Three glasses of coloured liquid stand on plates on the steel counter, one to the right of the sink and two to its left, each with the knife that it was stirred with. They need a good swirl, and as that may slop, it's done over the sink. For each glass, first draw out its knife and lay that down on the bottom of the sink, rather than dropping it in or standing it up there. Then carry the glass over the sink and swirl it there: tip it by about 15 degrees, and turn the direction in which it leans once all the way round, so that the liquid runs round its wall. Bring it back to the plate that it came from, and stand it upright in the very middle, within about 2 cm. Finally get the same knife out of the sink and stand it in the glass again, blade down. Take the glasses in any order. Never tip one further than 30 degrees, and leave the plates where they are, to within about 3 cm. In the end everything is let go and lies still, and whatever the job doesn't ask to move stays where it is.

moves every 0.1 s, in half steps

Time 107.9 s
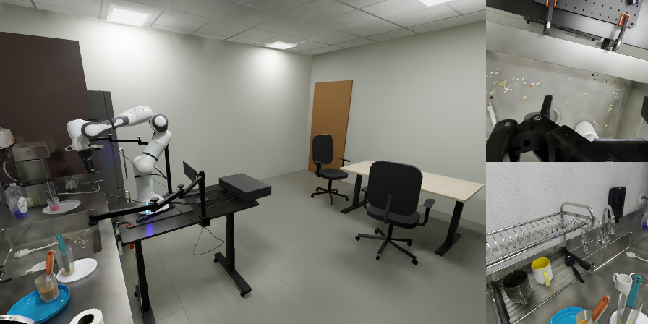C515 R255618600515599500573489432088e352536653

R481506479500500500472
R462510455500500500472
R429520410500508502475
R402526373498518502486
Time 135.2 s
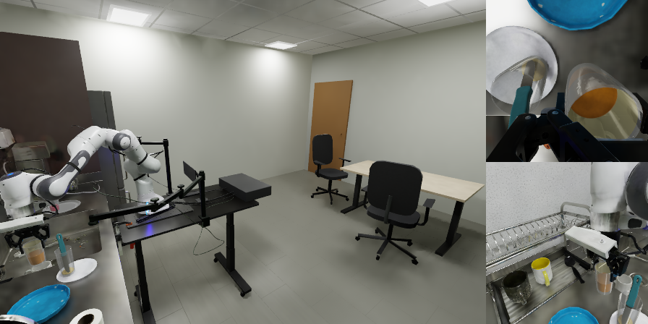C515 R267662472502600501416502445066e311552573

R399500657
R401508655
R405514653498496504490
R405520651498496504490
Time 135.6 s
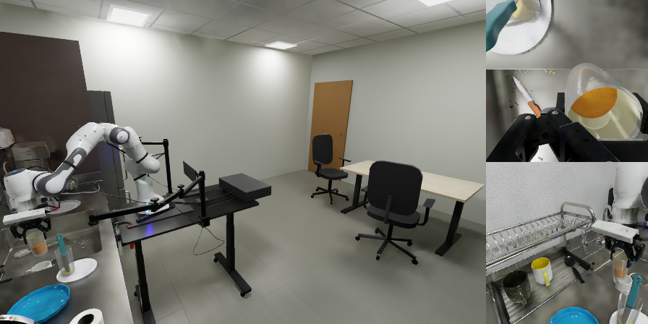C515 R250666494502600502416502445066e307546582

R409524647498496504490
R409528645498496504490
R413530641496496504490
R414532637
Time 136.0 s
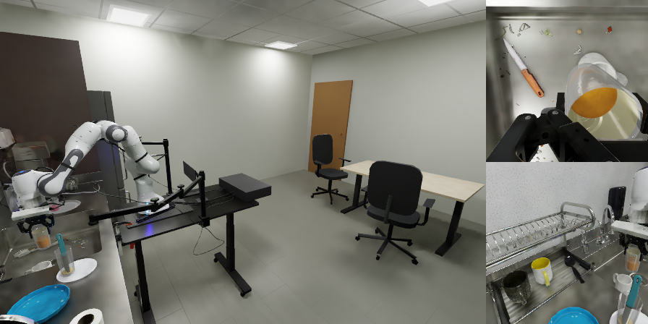C515 R234674517501600502417502445066e302543587

R428526614
R441520594
R468502551
R487492518
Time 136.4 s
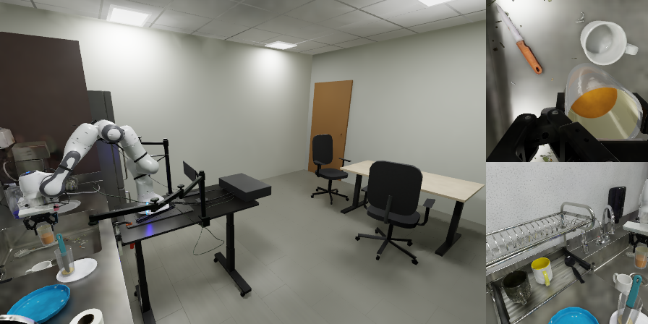C515 R225679532501600502417502445066e298543590

R498484498
R502482492
R502482492
R502482492
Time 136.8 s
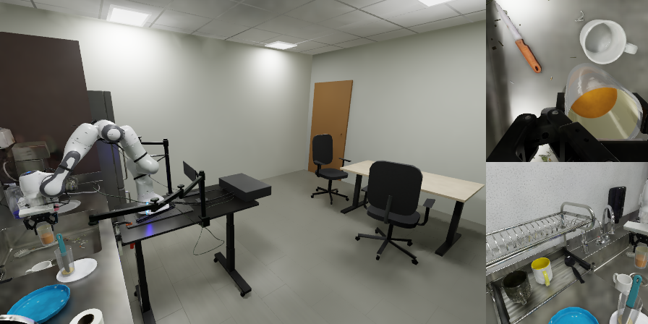C515 R224679532500600501417501444066e298543590

R504482494
R504486498
R502492500
hold
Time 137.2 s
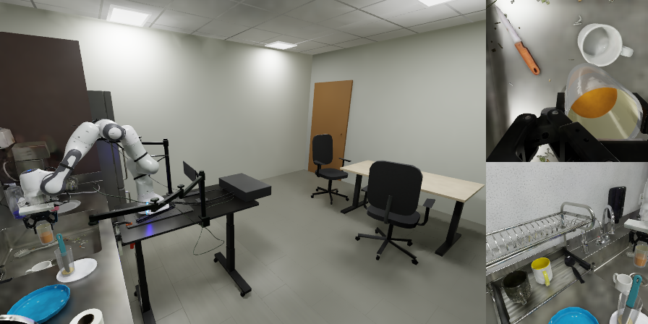C515 R225677531500600500417500444066e299542591

hold
R496504502
R496504502
R496502500
R496502500
R496502500
R496502500
R496502500
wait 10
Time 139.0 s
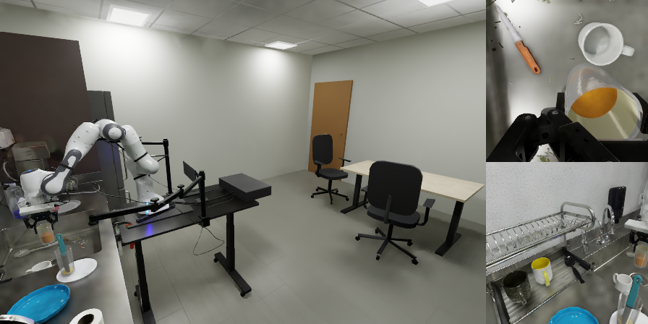C515 R225677531500600500417500444066e299542591

hold
hold
hold
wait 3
R468496493497500518490
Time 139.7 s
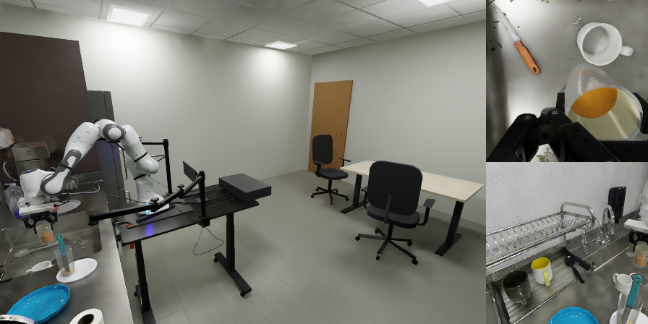C515 R224677531499600500417499444066e299542591

R433494484491500538490
R429490460477502543490
R444490442465502537490
R498494438460500507490
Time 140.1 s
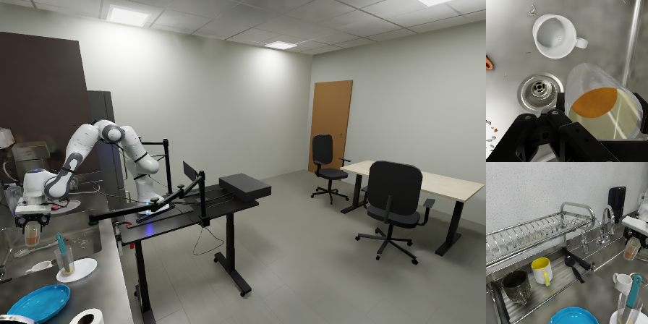C515 R213675524479597488421476444066e298543589

R544498439457498481490
R579496457467496459490
R591486473476496449490
R600478499494494442490
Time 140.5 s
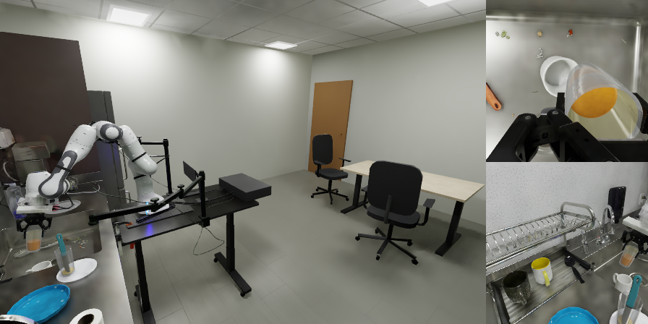C515 R223678518497597475417483446066e294543592

R607472514506492440490
R597474541520494445490
R588476559532494453490
R561482584547496468490
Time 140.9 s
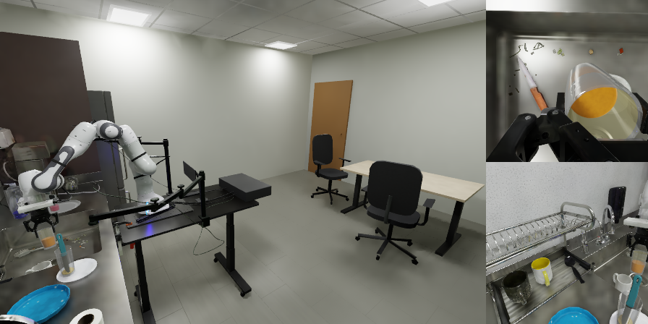C515 R235677522521596483419508442066e293543595

R537484599555496480490
R505486602558498498490
R483488597558498512490
R455490582551498528490
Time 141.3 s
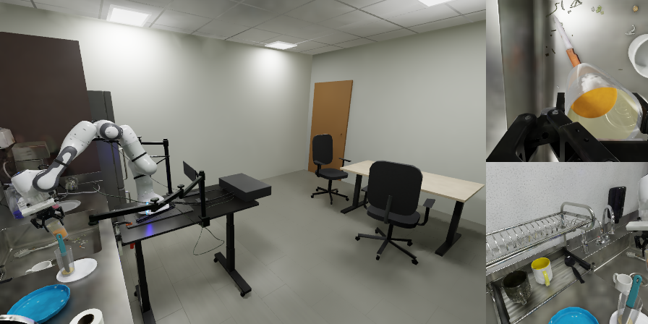C515 R236675539523596514422527444066e294543594

R438494568543498539490
R423494543528500549490
R411496521516498556490
R410500491496498556490
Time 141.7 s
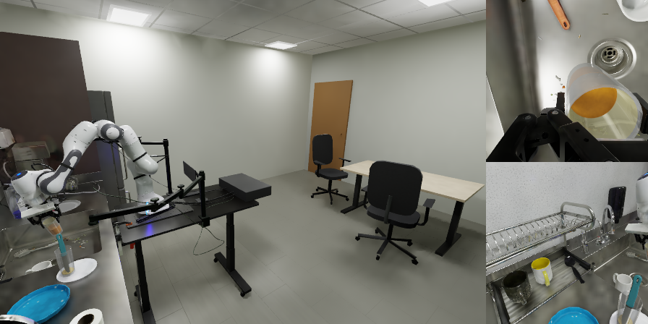C515 R224674545501596529418517445066e296543592

R419502473482496553490
R436504450465496543490
R452502436455496536490
R479502423447496520490
